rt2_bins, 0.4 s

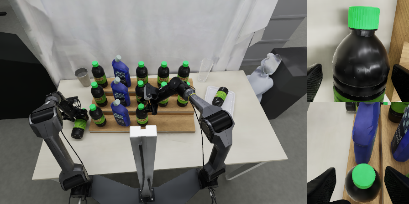R 323 0 228, -3 74 -67, 100 2 -2, 62. L 370 386 45, -3 -21 -98, -6 -98 21, 87. Camera -159 -22 976, 56 -4 -83, -6 -100 0

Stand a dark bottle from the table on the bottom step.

0 128 128 128 128 128 128 95 128 128 128 128 128 128 29
